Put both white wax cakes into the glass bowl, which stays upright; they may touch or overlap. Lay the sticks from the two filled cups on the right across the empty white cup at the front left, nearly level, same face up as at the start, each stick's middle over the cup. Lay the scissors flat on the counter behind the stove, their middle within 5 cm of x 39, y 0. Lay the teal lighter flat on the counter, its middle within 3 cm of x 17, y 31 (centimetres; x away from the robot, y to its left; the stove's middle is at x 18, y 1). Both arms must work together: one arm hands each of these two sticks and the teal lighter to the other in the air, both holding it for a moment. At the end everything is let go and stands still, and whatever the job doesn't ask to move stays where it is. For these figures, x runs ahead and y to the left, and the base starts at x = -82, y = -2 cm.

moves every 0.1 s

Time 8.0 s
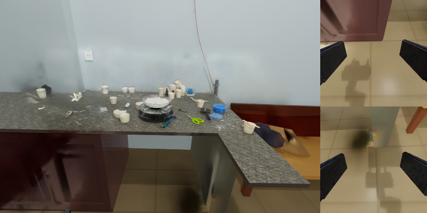C521 R600692366497570572600504501086e606639238 L409691369499568573600501501086e406639240 E500523

R497499496500499500500 L504498500499503501500 B500500502
R492501491499498500500 L510495498499506502500
R484500481497496499500 L518489497497513505500
R478498473496494499500 L526485496495520507500
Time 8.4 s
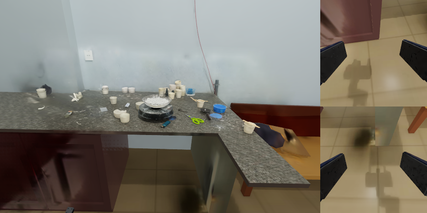C521 R596691361494571570600503505086e606638234 L415688368505571570599506486086e399637243 E500523

R474497466496492499500 L530481496495524508500
R471497462496491498500 L534479495494527509500
R470497461495492498500 L535477495494528509500
R470497462495492498500 L535477496494528510500
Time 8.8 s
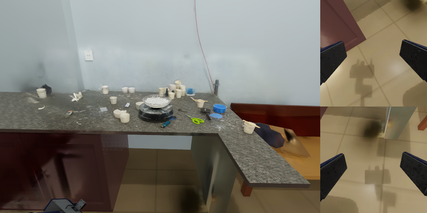C521 R584688346488575565598501518086e606637225 L429679367521579558584516447086e384631258 E500523

R470494462495491498500 L535477496494527510500
R471492462495491498500 L535476496494527509500
R473486465496492498500 L535477495494528509500
R474480467496492498500 L535477495494528509500
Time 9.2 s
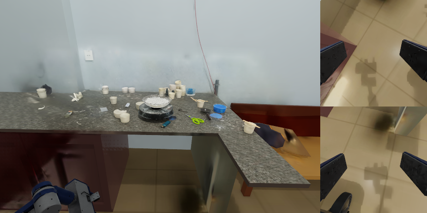C521 R572683330482580558595499530086e606636219 L444669365530587538551519416086e381619279 E500523

R478472472495491498500 L536476496494527509500
R482466477495491499500 L536476496494527510500
R487460484496492499500 L536475496494528510500
R490457489496492498500 L536476496494528509500
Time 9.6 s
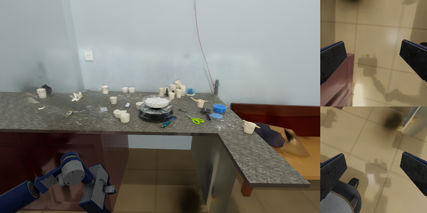C521 R565667321478584549590499543086e605637226 L459659363527595517509515402086e391605300 E500523

R493455493496492498500 L536476496494527509500
R495455496496491498500 L536476495494527509500
R495460497497492498500 L533478495494525508500
R496464498497494499500 L529481496495521507500
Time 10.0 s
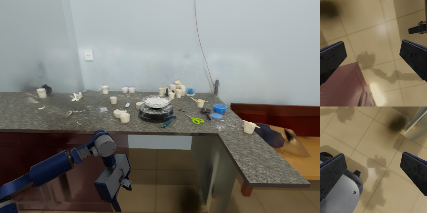C521 R564649319475588541584499554086e603638248 L472649361517598499470504405086e409591313 E500523

R497476498497496500500e501493542 L521488497497514505500e537484508
R497485499499497500500e505494527 L513493498499509503500e526494502
R499494499 L507498497499505501500
L502501499
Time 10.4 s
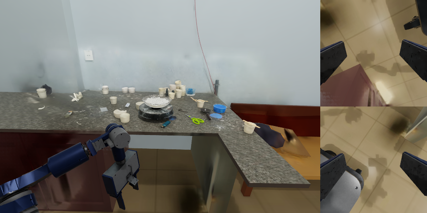C521 R563643319474588539582499557086e604636260 L477646361513599494459500409086e419586315 E500523

L501502499
L501501499
L501502498
L501502498
L501502499
L500502499
L500502499
L501502499
L501501499
L500502499
L501502498
L501502498
R500493500e499493501 L501495499e500495499
R500486500e499486501 L501488499e500487500
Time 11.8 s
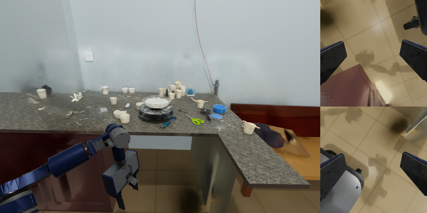C522 R557645321473588539582499557086e598638263 L471648364513599494459500409086e413588318 E500523

R500482500e500482501 L500484499e500484499
R500482500e500482500 L500484499e500484499
R500482500e500482500 L501484499e500484499
R500482500e500482500 L501484499e500483500
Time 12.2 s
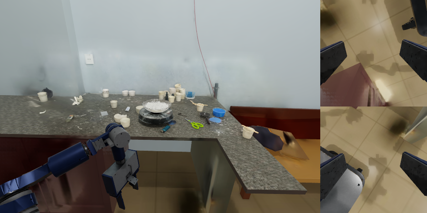C522 R558647318474588539583500556086e598640259 L472650361513599494458500409086e414590316 E500523

R500482500e500482500 L501485498e500484499
R500483500e500482500 L500484499e500484499
R500483500e500482500 L500484499e500484500
R500482500e500482501 L501484499e500484500
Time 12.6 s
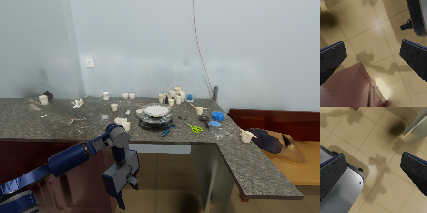C523 R552647317475588540584500555086e592639257 L468650362513599494456500410086e408589318 E500523

R500482501e500482501 L501484499e500483500
R500483501e500482500 L501484499e500484499
R500482500e499482500 L500484499e500484499
R500482500e499482500 L500485499e499484499
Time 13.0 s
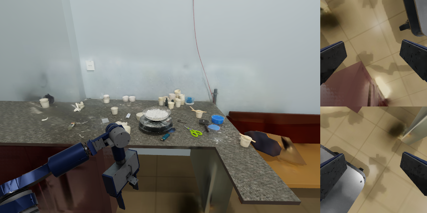C521 R557641319473588539582500557086e598634260 L471644361513599494459500409086e414584315 E500523

R500482500e500482500 L501485499e500484499
R500482500e500482500 L501484499e500484499
R500483500e500482500 L501484498e500484500
R500483500e500482500 L500484498e499484500
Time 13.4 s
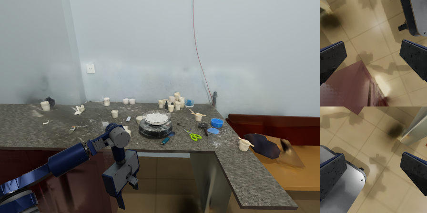C523 R558646313473588539582500557086e599639254 L472649355513599494458500409086e414589310 E500523

R500482500e500482501 L500484499e500484499
R500482500e500482501 L501484499e501484499
R500482500e500482500 L501484499e500483499
R500482500e500482500 L500485499e500483500
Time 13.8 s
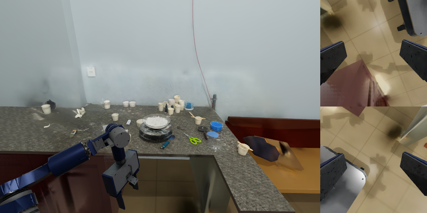C522 R554643317474588539583500556086e594636258 L469646360513599494458500409086e410586315 E500523

R500482500e500482500 L501484499e500484499
R500483500e500482500 L501484499e500484499
R500483500e500482500 L501485498e500484499
R500482500e500482501 L500485499e500484499
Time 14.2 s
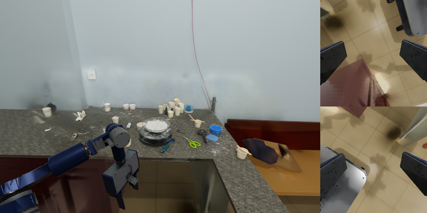C522 R556646319474588539583500556086e597638260 L470649361513599494458500409086e412588316 E500523

R500482500e500482501 L500484499e500484499
R500483500e499482500 L501484498e500484500
R500483500e499482500 L501484498e500483500
R500482500e500482500 L501484499e500483499
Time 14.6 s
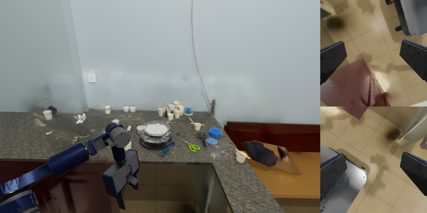C522 R556646319474588539582500557086e597639260 L470649362513599494458500409086e412588317 E500523

R500482500e500482501 L501484499e500484499
R500482500e500482501 L501484499e500484499
R500482500e500482500 L500485499e500484499
R500482501e500482500 L500484499e500484499
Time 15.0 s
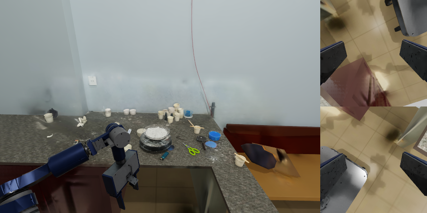C523 R557647313474588539582500557086e598640254 L471650355513599494458500409086e413590310 E500523

R500483501e500482500 L501484499e500484499
R500483500e500482500 L501485499e500484500
R500482500e500482500 L500485499e499484499
R500482500e500482500 L500484498e499484499
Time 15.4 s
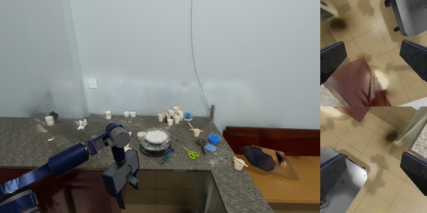C523 R557645318474588539582500557086e598637259 L471648361513599494458500409086e413587315 E500523

R500483500e500482500 L501484498e500484499
R500483500e500482500 L501484499e500484500
R500482500e499482500 L500484499e500484500
R500482500e499482500 L500485499e500484499
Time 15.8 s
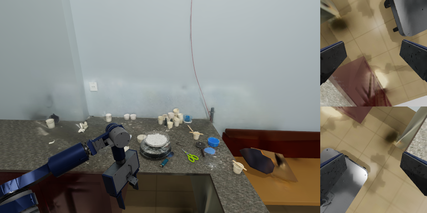C522 R557642320473588539582500557086e598634261 L472645362513599494458500409086e413584317 E500523

R500482500e500482500 L501485499e500484499
R500482500e500482500 L501484499e500484500
R500483500e500482500 L501484499e500484500
R500488500e500488500 L501490498e500490500
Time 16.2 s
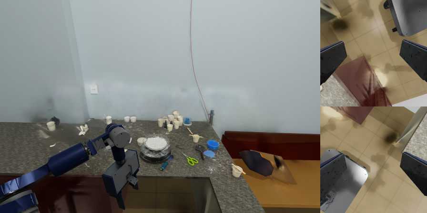C523 R558646317473588539582500557086e599639259 L472649359513599494459500409086e415589313 E500523

R500495500e500495500 L500497498e499497499
Re501498499 Le500500499
Re501498498 Le501500499
Re500498498 Le501500499
Re500498498 Le501500499
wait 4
E500673
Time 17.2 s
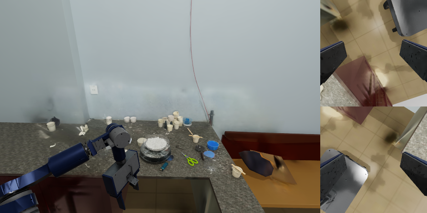C523 R558646316474588539583500556086e598639258 L473649359513599494457500410086e414589314 E500527

E500673
E500627
E500557
E500512
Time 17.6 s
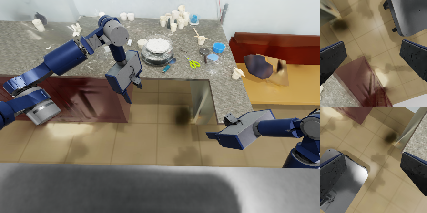C557 R558636313474588539583500555086e598629254 L473640356513599494457500410086e414579312 E500557

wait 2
B505500500
B510500500
B515500500
B518500500
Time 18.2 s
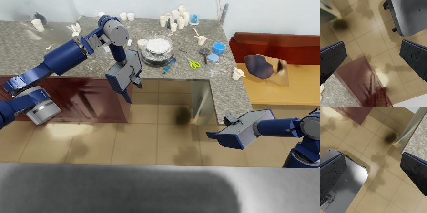C557 R559637314474588539583500556086e599630255 L474640357513599494457500410086e415580313 E500557

B519500500
B519500500
B519500500
B519500500
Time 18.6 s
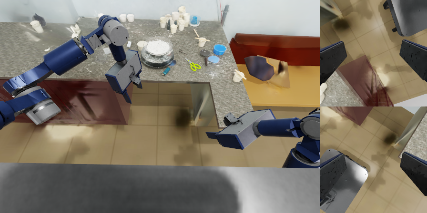C557 R559637316474588539583500555086e598630257 L474640359513599494457500410086e415580315 E500557

B519501500
B519501500
B519501500
B519501500
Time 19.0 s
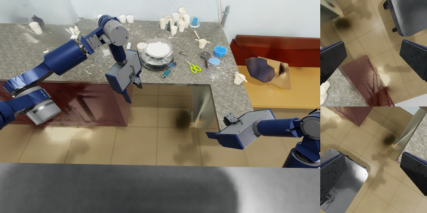C557 R556638317474588539583500555086e596631258 L471641360513599494457500410086e412581316 E500557

B519501500
B519501500
B519501500
B519501500
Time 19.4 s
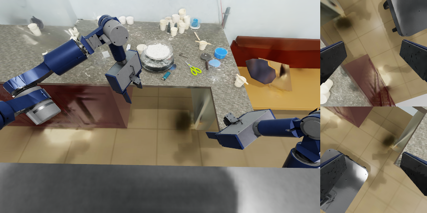C557 R560634315475588540584500554086e599627255 L476638360513599494455500411086e416577317 E500557

B519501500
B519501500
B519501500
B519501500
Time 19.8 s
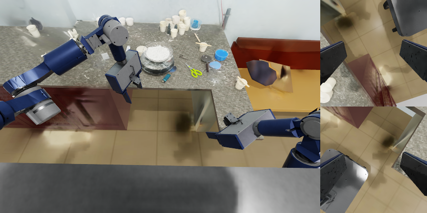C557 R558635314474588539584500555086e597628255 L473638358513599494456500410086e414578314 E500557

B519501500
B519501500
B519501500
B519501500
